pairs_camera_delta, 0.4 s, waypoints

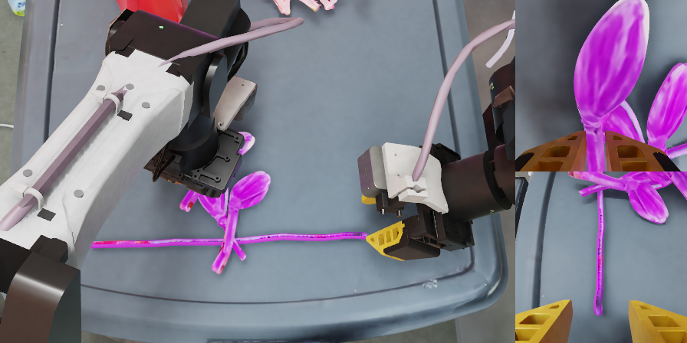R 121 48 703, -73 30 61, -5 -92 39, 37. L -63 6 743, 3 38 92, 92 36 -18, 11. Camera 718, 4 -39 -92

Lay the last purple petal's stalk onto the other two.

R: position x=+0 y=+0 z=+0 rotation rx=+0.2 ry=+0.0 rz=+0.0 grip=+1 | L: position x=+23 y=+13 z=-47 rotation rx=+3.3 ry=-9.9 rz=-20.0 grip=-11
